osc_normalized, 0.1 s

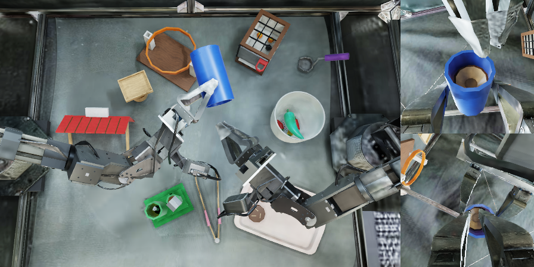R 16 -63 256, 72 69 -10, -29 43 86, 8. L 87 -39 284, 66 -75 8, 17 5 -98, 56. Camera -122 -7 845, 21 -2 -98, -1 -100 2

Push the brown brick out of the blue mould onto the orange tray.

[0.009, 0.002, 0.000, 0.015, -0.068, -0.007, 0.77, -0.004, -0.001, 0.016, 0.023, -0.059, 0.007, -0.39]
